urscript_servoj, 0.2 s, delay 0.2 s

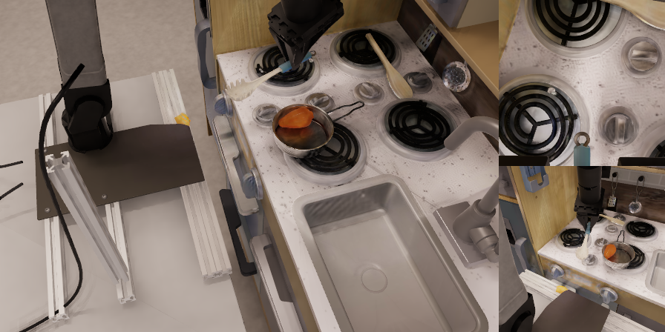R joints 1 98 71 -44 -6 -14, 342 17 151, 32 12 -94, 29 -96 -2, 11. Camera 101 -533 675, 17 56 -81, 96 -29 0
servoj([0.0258, 1.7139, 1.2366, -0.7594, -0.1109, -0.2493])
rq_move(218)

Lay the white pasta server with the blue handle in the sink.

servoj([-0.1217, 1.6674, 1.2632, -0.7971, -0.0828, -0.1369])
rq_move(255)
